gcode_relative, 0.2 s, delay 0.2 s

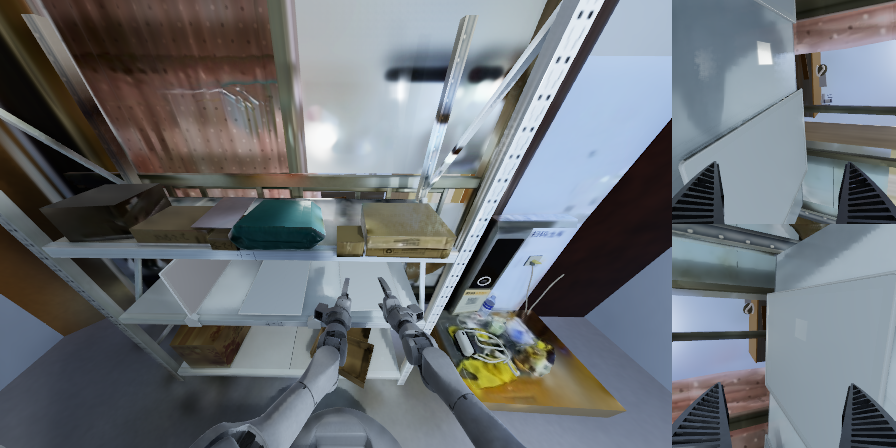R 624 -186 100, 91 12 -40, -40 -5 -91, 119. L 620 -25 100, 90 -19 -41, 40 -9 91, 118. Base. Camera 55 26 838, 84 0 -54, 0 -100 1

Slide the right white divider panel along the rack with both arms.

M100 (base) 9.6 -2.3 0.0
